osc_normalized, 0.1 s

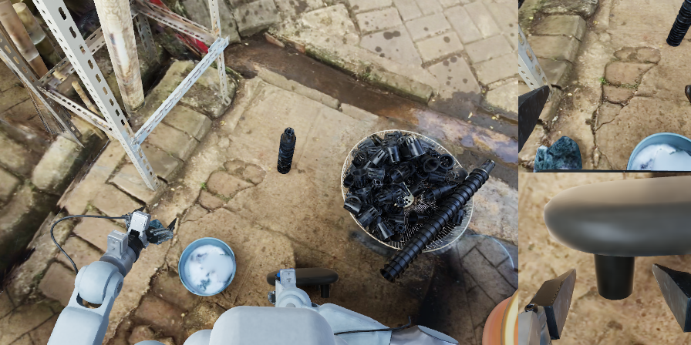R 231 -65 113, 21 2 -98, 10 -99 0, 64. L 415 316 379, 77 -25 -58, -29 -96 2, 101. Camera 68 22 1519, 39 1 -92, 4 -100 1

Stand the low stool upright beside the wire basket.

[0.006, -0.001, -0.018, 0.000, 0.000, 0.000, -0.25, 0.000, 0.000, 0.000, 0.000, 0.000, 0.000, -1.00]
